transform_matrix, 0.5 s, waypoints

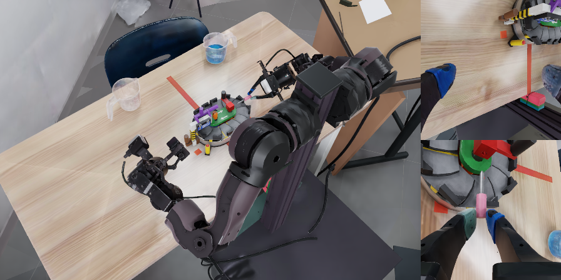R 319 -129 85, 36 71 -61, 87 -1 50, 10. L 239 242 155, 41 -52 -75, -7 -84 54, 93. Camera -261 462 1105, 43 -31 -85, -59 -81 0
right matrix: -0.347 0.866 0.359 0.319 0.705 -0.011 0.709 -0.129 0.618 0.499 -0.607 0.085; gripper: 0.010
left matrix: 0.908 -0.070 0.412 0.239 0.171 -0.837 -0.519 0.242 0.382 0.542 -0.748 0.155; gripper: 0.093

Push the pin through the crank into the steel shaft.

right matrix: -0.361 0.865 0.349 0.319 0.693 -0.002 0.721 -0.123 0.624 0.502 -0.598 0.088; gripper: 0.000
left matrix: 0.908 -0.069 0.414 0.239 0.173 -0.837 -0.520 0.242 0.382 0.543 -0.747 0.155
